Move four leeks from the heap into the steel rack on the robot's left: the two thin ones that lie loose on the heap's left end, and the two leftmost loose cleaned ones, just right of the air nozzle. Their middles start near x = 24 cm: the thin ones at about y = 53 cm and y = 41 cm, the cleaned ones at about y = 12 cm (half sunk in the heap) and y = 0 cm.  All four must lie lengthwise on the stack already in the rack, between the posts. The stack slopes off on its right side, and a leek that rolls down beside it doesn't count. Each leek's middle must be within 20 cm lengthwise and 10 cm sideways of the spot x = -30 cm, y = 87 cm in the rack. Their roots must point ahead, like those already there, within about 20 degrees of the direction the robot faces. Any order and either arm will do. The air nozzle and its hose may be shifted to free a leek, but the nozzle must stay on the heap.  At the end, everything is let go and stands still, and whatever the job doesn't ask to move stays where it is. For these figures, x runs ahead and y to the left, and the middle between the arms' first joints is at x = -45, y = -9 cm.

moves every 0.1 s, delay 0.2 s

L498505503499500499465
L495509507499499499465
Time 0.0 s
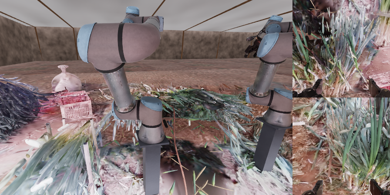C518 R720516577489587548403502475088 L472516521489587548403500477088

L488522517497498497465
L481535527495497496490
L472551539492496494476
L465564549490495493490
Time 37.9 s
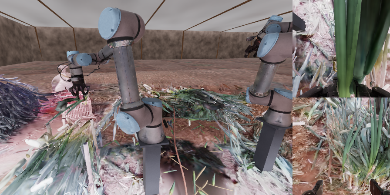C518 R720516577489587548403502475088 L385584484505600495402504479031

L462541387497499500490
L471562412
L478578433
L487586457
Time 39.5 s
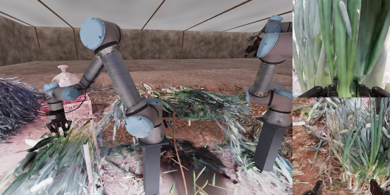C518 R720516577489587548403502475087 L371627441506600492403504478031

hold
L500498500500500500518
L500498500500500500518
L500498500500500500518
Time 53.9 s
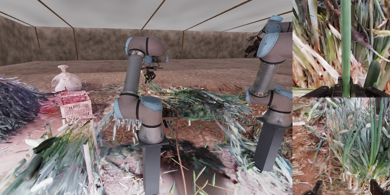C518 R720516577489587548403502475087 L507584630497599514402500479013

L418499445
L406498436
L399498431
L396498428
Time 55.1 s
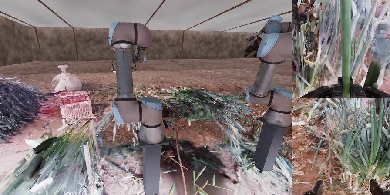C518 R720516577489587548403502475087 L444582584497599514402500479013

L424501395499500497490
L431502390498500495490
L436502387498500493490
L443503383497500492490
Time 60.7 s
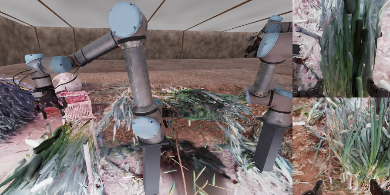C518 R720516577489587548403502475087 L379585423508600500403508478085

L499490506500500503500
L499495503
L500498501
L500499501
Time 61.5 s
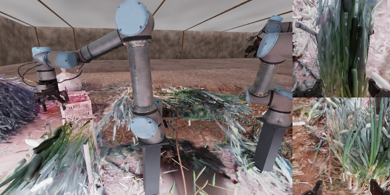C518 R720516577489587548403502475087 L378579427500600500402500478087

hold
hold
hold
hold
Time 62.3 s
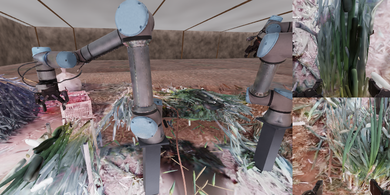C518 R720516577489587548403502475087 L378579427500600500402500478087

done
